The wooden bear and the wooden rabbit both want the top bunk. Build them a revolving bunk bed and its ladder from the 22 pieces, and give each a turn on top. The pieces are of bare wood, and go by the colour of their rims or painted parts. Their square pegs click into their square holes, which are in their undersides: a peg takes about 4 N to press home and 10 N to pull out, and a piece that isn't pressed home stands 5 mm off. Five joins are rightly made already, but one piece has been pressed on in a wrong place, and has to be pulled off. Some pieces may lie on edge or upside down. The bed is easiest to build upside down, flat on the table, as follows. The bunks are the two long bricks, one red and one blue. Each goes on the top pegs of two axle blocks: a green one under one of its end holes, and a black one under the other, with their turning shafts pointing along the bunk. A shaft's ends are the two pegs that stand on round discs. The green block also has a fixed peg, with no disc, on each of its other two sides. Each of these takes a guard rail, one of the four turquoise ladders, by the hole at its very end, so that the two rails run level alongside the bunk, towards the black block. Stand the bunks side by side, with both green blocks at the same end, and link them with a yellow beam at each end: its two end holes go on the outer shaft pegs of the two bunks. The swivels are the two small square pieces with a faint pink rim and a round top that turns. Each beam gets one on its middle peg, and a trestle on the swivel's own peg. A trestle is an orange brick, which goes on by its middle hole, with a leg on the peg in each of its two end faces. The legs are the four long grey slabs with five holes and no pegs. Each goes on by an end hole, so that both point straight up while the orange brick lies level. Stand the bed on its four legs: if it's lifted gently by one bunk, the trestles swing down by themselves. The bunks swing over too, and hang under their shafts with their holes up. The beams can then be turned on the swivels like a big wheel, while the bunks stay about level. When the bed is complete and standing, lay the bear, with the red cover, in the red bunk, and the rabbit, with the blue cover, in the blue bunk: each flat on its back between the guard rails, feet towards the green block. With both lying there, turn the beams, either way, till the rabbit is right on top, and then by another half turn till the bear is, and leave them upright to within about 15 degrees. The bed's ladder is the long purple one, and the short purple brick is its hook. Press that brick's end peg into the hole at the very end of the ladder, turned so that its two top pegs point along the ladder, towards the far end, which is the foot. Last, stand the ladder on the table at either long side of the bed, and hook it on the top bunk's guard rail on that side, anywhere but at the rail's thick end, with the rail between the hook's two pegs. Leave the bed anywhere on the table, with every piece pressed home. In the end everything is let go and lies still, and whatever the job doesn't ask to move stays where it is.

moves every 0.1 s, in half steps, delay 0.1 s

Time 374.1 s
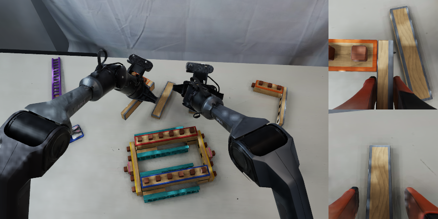C556 R533680392518571568597500475046 L486674381530586541582499442015

R494492510
R494494510
R494494510
R496496508
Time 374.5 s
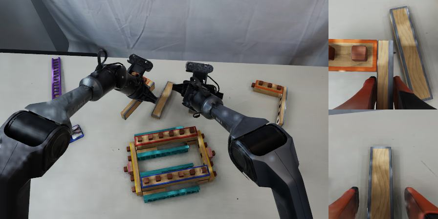C556 R533680392517571568597500475046 L486674381530586541581499442015

R498498504
R498498502
hold
hold
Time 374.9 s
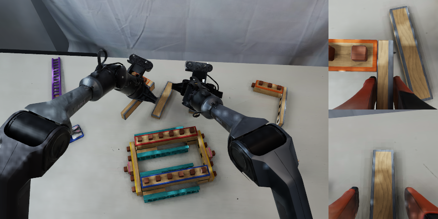C556 R532679393517570569597501476046 L486674381530586541581499442015

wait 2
R505514512
R505524522
R507528526
R507522518
R505518514
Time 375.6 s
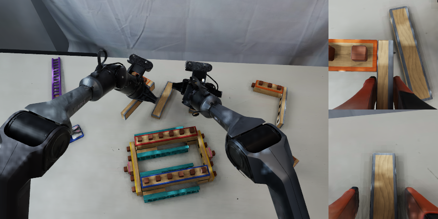C556 R533683397517570570597500476046 L486675381530586541581499442015

R503514512
R503514512
R503514512
R503512512
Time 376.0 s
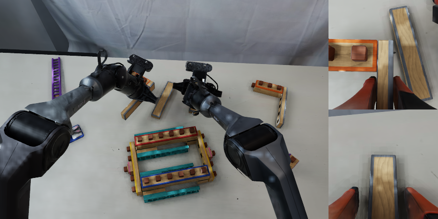C556 R533686399517570570597500476046 L486675381530586541581499442015

R502510510498498500500
R502510508
R500506504
hold
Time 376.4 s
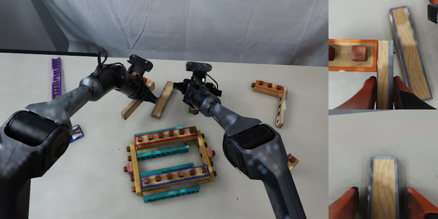C556 R534687400517570569597500477046 L486675381530586541581499442015

hold
R500500498
R500500498498500502460
R500500498498500502460
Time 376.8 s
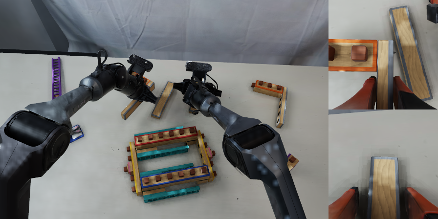C556 R534687400517570569597500477039 L486675381530586541581499442015

R502498500500500502469
R502498500500500500470
R502498500500502500470
hold
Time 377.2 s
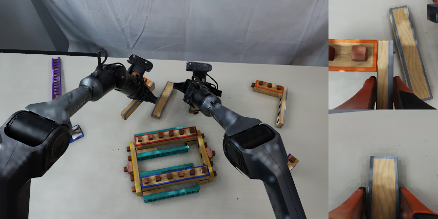C556 R534688400516571569597500477031 L486675381530586541581499442015

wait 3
R500482500 L500470500506510508490
R500466500 L500440498513518515490
R507456488494508508490 L498418496523536529490
R517448479491516516490 L500400496532548539490
R528460461483528529490 L502402494536558544490
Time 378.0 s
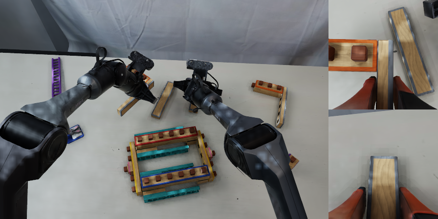C556 R534683399515573567596504473031 L485667380527586544572513431015

R537480442476536535490 L502412492536558548490
R535496428470538541490 L500420492536558550490
R526500423468540546490 L498424490534556550490
R514496423470538547490 L497428488534556552490
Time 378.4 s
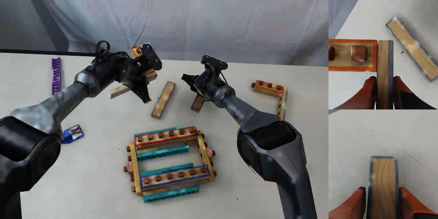C556 R540680389511585552585519451031 L485654380522582553539542418015

R504492424470538547490 L495434488534554552490
R494488424472536549490 L495436486533554555490
R488486424472536549490 L497434488535554554490
R483478427472536551490 L502432490535552554490
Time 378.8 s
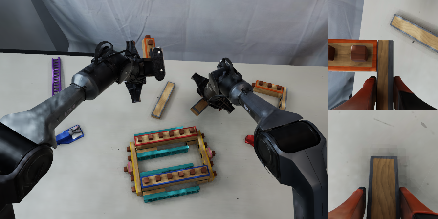C556 R540679379499592539567529432031 L485647378517579559504560420015

R477474429472536551490 L502430490537552554490
R471466433472534553490 L504430490537550554490
R467462435474534553490 L504430490537550556490
R463452442477532555490 L503432488537548558490
